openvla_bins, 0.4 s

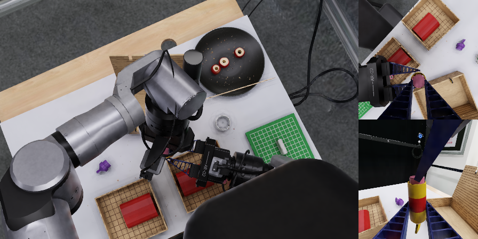R -26 82 992, -97 -23 -4, 23 -97 5, 30. L -34 73 938, -8 53 85, -94 -33 12, 23. Camera 1129, 0 -17 -99

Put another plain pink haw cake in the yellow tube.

128 128 128 128 128 128 43 128 128 128 128 128 128 93
